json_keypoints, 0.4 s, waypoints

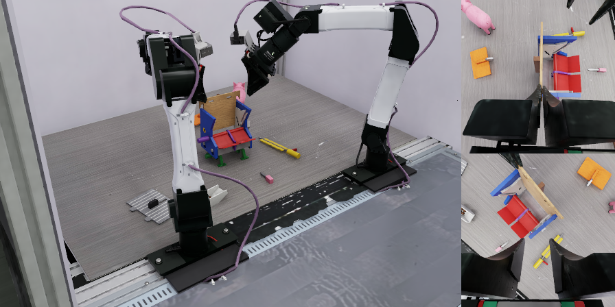R 289 -68 216, 49 48 -73, 71 -71 2, 38. L 356 46 191, -6 -87 -49, -100 7 0, 4. Camera -726 720 745, 71 -50 -50, -58 -82 0
{"right": {"points": [229.7, -125.2, 303.2, 268.3, -47.2, 215.6, 309.6, -88.4, 216.5]}, "left": {"points": [363.3, 150.9, 249.5, 344.2, 47.2, 190.9, 368.0, 45.6, 190.8]}}

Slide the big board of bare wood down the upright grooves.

{"right": {"points": [229.6, -125.3, 302.4, 268.0, -47.4, 214.5, 309.5, -88.9, 215.5]}, "left": {"points": [363.8, 150.1, 235.5, 347.2, 46.5, 176.5, 367.2, 45.1, 176.7]}}
